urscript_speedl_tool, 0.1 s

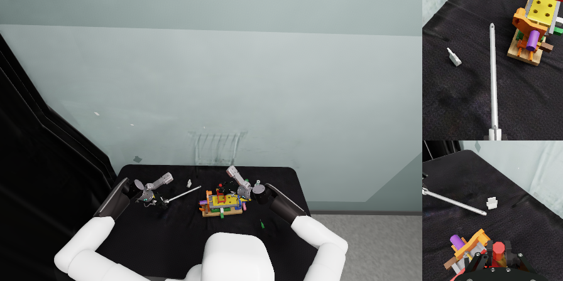R 81 1000 630, -69 51 51, 60 2 80, 16. L -229 1074 570, 42 87 25, 48 1 -88, 18. Camera 1197, 2 71 70, 100 -3 0

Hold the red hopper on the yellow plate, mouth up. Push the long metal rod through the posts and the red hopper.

speedl(in_tool([-0.034, -0.036, 0.102, 0.02, 0.05, -0.06]), a=5) # right
rq_move(255) # right
speedl(in_tool([0.006, -0.041, -0.014, -0.27, 0.02, 0.53]), a=5) # left
rq_move(255) # left
